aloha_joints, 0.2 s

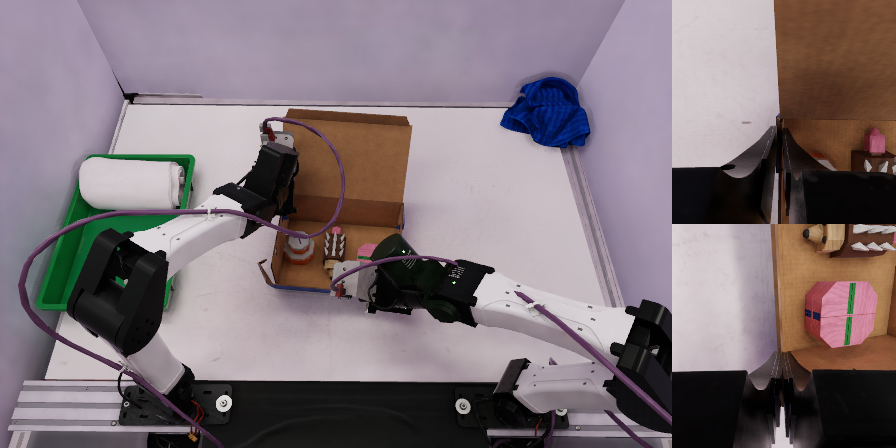R joints 56 70 44 -27 0 -33, 186 -69 93, 34 50 -79, 94 -11 33, 3. L joints -31 95 63 -13 -19 -18, 394 128 107, 76 -6 -65, -8 -100 0, 5. Camera -178 9 943, 52 1 -85, 1 -100 0
[-0.548, 1.653, 1.104, -0.220, -0.331, -0.318, 0.05, 0.979, 1.227, 0.765, -0.463, 0.008, -0.584, 0.03]

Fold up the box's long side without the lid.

[-0.555, 1.657, 1.109, -0.237, -0.317, -0.317, 0.00, 0.880, 1.317, 0.851, -0.560, -0.190, -0.610, 0.00]
